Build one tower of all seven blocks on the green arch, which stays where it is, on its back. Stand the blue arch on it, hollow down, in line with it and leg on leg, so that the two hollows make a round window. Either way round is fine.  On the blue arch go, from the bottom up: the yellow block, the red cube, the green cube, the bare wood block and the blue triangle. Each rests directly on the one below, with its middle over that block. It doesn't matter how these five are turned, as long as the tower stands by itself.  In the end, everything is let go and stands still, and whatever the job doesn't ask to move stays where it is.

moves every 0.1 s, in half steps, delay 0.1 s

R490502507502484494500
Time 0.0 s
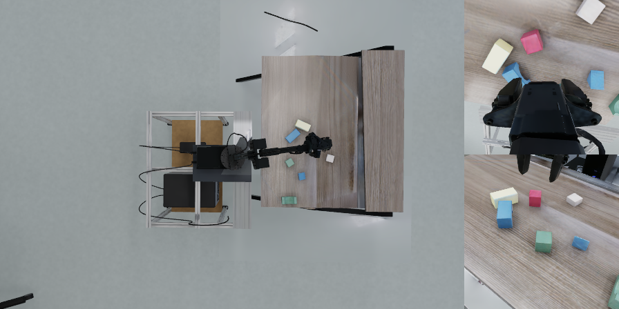C588 R563972261480598497476498597052

R480502520504470488500
R462514532505466486500
R454520541504466483500
R455520539504472488500
R465516532504474491500
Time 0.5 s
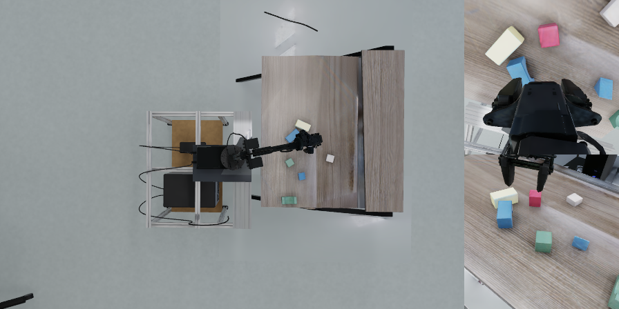C588 R556977265488599497458498591052

R473516527504476491500
R477516523504480491500
R482512522503482492500
R484508518502484494500
R491508513503486495500
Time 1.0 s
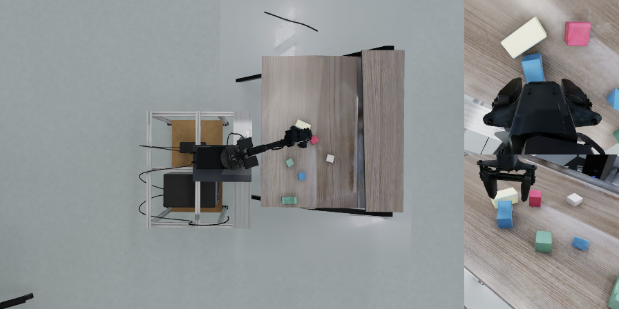C588 R550981270494600498445498583052

R496508509505486493500
R496510509505486493500
R496510509505488493500
R495510511503488495500
R497504510502492497500
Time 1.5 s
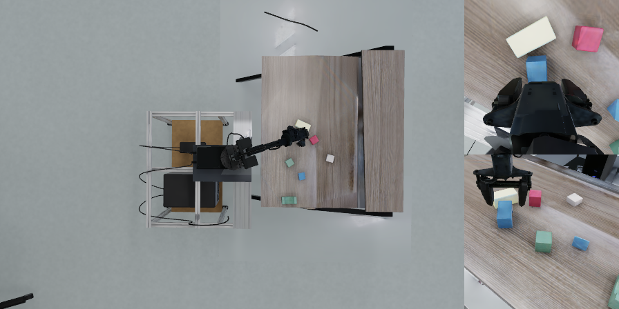C588 R549985270498600499436499577052

R499498509
R500498507
R500498507
R500498507
R500498507
R499498504
